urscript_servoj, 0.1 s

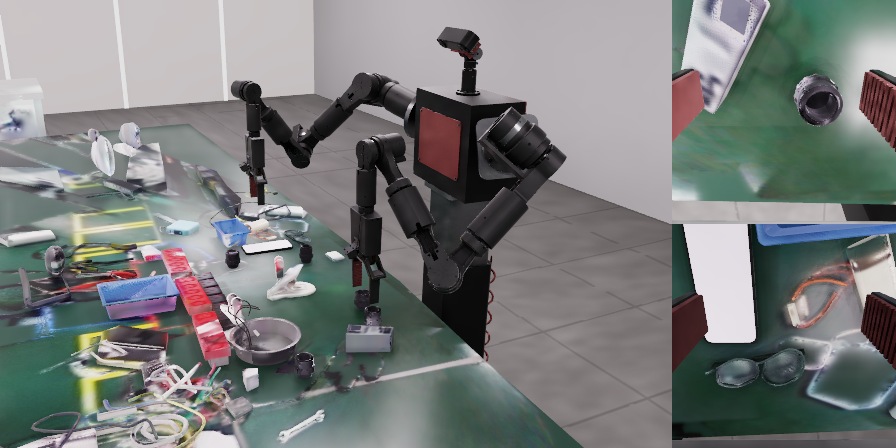R joints -69 61 126 -110 45 142 14, 447 -430 142, 0 3 -100, 2 -100 -3, 86. L joints 42 84 -74 -111 -48 136 -76, 355 289 114, -2 -2 -100, 5 -100 2, 86. Camera 931 1679 846, -32 -88 -34, -94 34 0
servoj([-1.2052, 1.0648, 2.1995, -1.9169, 0.7828, 2.4771, 0.2507]) # right
rq_move(0) # right
servoj([0.7403, 1.4723, -1.2832, -1.9356, -0.8406, 2.3701, -1.3210]) # left
rq_move(0) # left

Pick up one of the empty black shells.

servoj([-1.1981, 1.0611, 2.1932, -1.9070, 0.7795, 2.4730, 0.2481]) # right
servoj([0.6742, 1.5887, -1.0962, -1.9107, -0.8391, 2.3239, -1.4949]) # left
